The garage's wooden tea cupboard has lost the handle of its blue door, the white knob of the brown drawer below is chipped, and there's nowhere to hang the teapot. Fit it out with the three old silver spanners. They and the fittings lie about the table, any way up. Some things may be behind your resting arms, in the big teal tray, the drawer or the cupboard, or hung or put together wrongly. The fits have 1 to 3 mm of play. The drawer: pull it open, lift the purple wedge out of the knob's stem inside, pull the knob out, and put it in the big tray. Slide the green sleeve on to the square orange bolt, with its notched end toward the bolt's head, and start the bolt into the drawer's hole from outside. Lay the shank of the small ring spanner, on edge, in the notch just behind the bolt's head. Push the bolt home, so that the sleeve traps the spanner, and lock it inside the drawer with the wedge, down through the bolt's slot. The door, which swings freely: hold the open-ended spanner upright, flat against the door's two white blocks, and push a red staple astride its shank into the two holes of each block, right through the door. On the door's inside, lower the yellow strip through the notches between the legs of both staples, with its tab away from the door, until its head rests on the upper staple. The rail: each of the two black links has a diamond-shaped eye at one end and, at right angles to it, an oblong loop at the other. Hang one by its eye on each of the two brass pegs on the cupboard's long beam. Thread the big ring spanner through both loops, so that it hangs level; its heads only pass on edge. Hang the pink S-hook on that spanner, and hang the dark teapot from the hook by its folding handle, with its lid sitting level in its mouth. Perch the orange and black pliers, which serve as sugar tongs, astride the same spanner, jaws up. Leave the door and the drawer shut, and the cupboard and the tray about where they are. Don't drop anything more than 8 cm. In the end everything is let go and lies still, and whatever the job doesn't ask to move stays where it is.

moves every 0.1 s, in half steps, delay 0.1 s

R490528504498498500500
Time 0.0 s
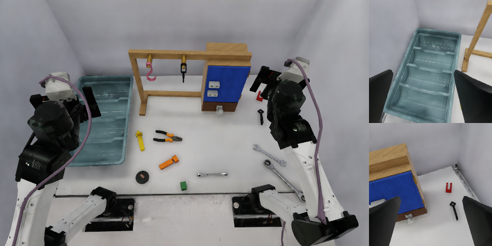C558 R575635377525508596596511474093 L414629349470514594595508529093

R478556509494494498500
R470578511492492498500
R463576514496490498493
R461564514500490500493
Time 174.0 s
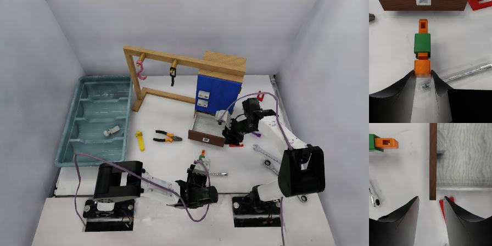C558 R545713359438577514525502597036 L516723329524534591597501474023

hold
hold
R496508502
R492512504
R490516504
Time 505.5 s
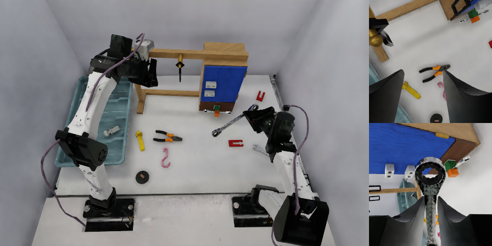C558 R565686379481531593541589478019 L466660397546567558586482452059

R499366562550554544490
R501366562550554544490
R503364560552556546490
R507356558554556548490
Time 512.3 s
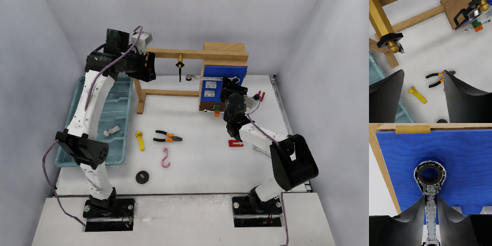C558 R544669409519500598499600500019 L464653400543562565587489452059

R500496504
R500496504
R498496504
R498496504
R498496504
R498496504
R498496504
R498496504
hold
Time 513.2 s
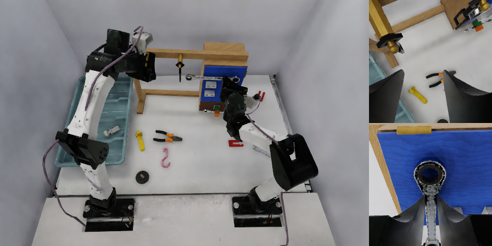C558 R544669410519500598499600501019 L464653400543563565587490452059

hold
hold
hold
hold
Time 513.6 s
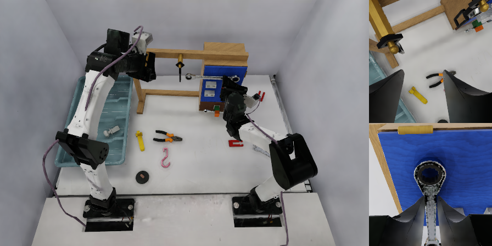C558 R544668410519499598498600501019 L464653400543562565587490452059

hold
R494502500
R488502501
R488502501
R484502501
R486500501
R488500501
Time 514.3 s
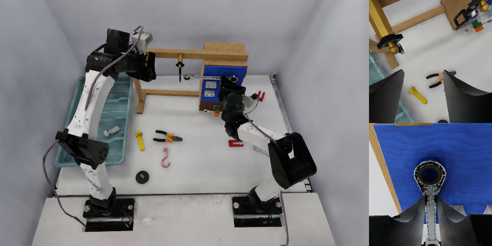C558 R542669410518499598498600501019 L464653400543562565587490452059

R492500498
hold
hold
hold
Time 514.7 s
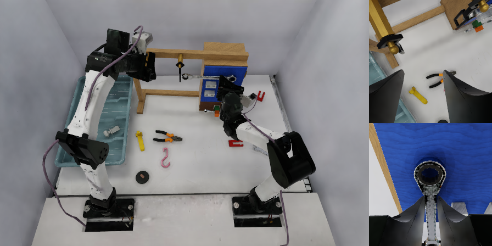C558 R541668410518499598498600501019 L464653400543562565587490452059

hold
hold
hold
hold
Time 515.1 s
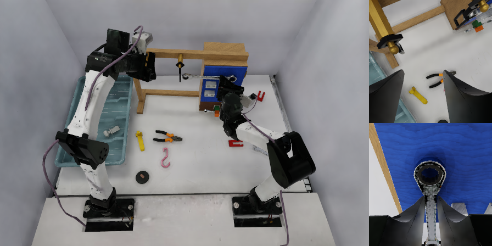C558 R541668410519499598498600501019 L464653400543562565587490452059

R496502500
R492502500
R486502501
R484502503
R484500503
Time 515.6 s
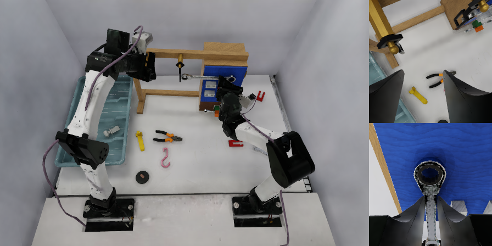C558 R539669410519499598498600501019 L464653400543562565587490452059

R486498503
R492498502
R496498502
hold
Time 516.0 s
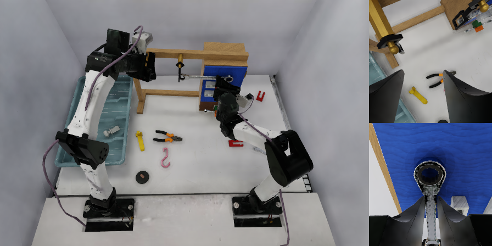C558 R537669410519499598498600501019 L464653400543562565587490452059

hold
hold
hold
R492498502
R482498501
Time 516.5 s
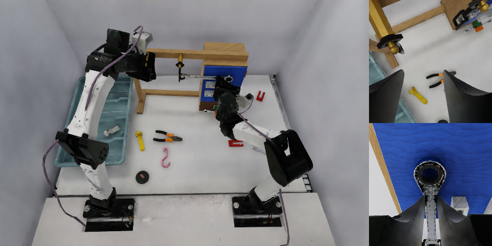C558 R537669410519499598498600501019 L464653400543562565587490452059

R474498501500500502490
R470500501
R472502501
R476502501
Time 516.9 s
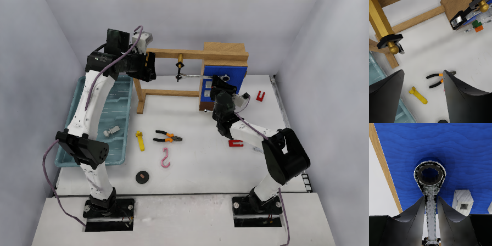C558 R533668411518499598498600502019 L464653400543562565587490452059

R472502501
R466502502
R452502502
R440504503
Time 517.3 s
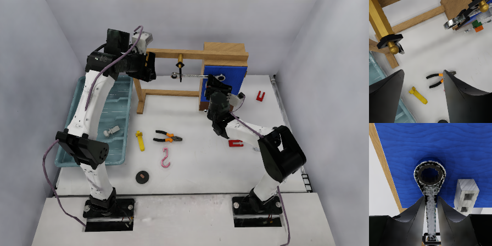C558 R528668411518498598498600502019 L464653400543562565587490452059

R456506502
R460508500
R470508501496504498490
R468506503496506498490
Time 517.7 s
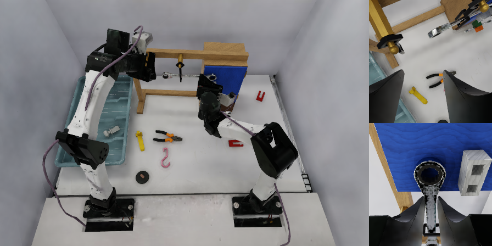C558 R519667412518498598497600503018 L464653400543562565587490452059

R474506501
R478512499494502496490
R484514501494502496490
R486514503494502496490
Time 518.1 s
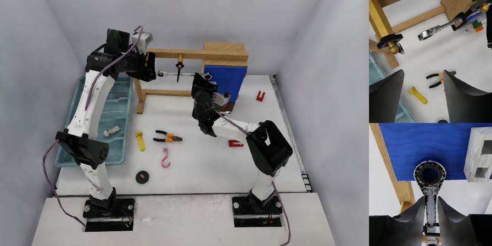C558 R514666412519497598496600504018 L464653400543562565587490452059

R482514501494502496490
R480514499494500496490
R480514499494500494490
R480516501494500494490
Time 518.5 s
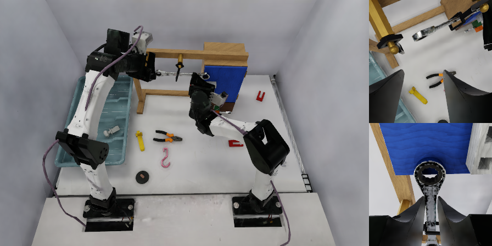C558 R511666412520497598496600504018 L464653400543562565587490452059

R488516501494500494490
R492516500494500494490
R498516500494500494490
R500516500494500494490
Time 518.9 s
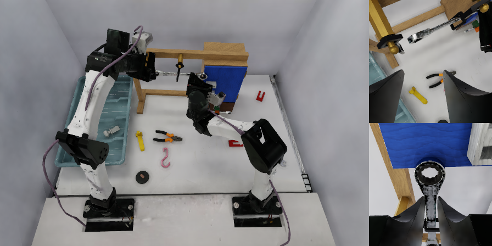C558 R509666412520497598496600504018 L464653400543562565587490452059

R498514500494500494490
R498514500494498494490
R498514500494498494490
R498514500494498494490
R498516500494498494490
R498514500494498494490
R498514500494498494490
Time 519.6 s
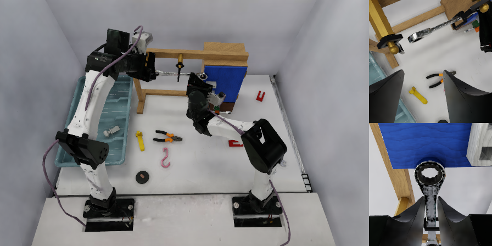C558 R509667412520497598496600504018 L464653400543562565587490452059

R498514500494498494490
R498512500494498494490
R498512500496498496490
R498510500496498496490
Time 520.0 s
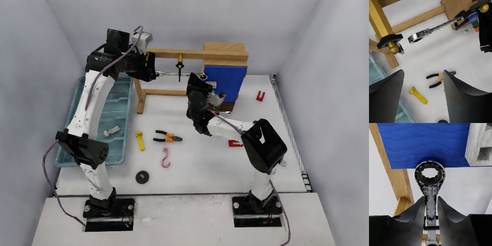C558 R509667412520497598496600503018 L464653400543562565587490452059

R498510500
R498510500
R498510500
R498510500
R498510500
R498510500
R498508500
R500506500
hold
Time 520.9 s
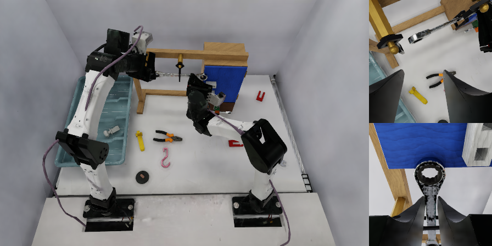C558 R509668412520499598497600502018 L464653400543562565587490452059

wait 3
R494500498
R488500499
R486500497
R482500497
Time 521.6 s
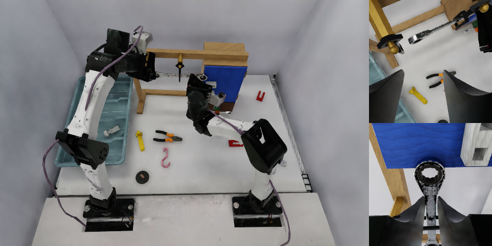C558 R509668412520499598498600502018 L464653400543562565587490452059

R478502497
R482504499
R488504499
R496504500
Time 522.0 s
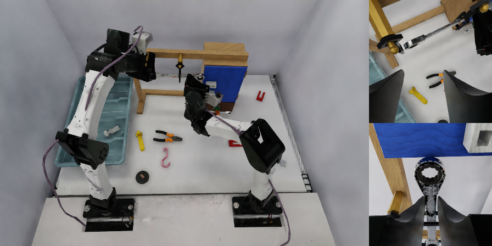C558 R506668412518499598498600502018 L464653400543562565587490452059

hold
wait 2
R498500502498506500490
hold
hold
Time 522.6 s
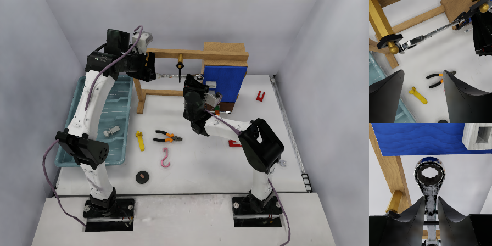C558 R505668412519499598498600501018 L464653400543562565587490452059

hold
R502504500
hold
hold
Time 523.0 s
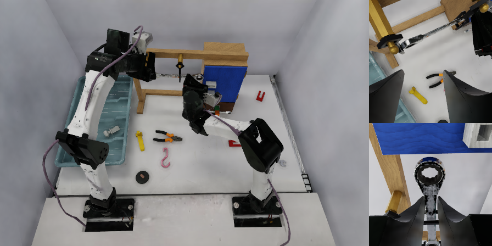C558 R505668412520500598499600501018 L464653400543562565587490452059

hold
hold
hold
R494498500
R490498498
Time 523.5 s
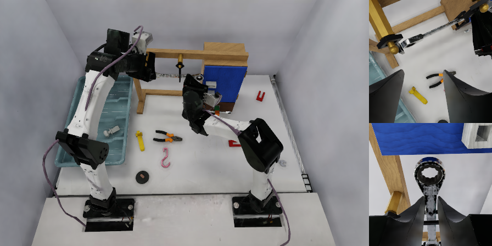C558 R505669412520500598498600501018 L464653400543562565587490452059

R486498501
R486500499
R486500501
R488500501
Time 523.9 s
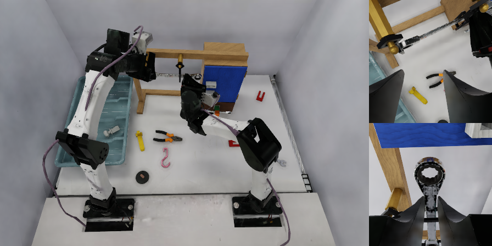C558 R503668412520499598498600501018 L464653400543562565587490452059

R492502500
hold
hold
hold
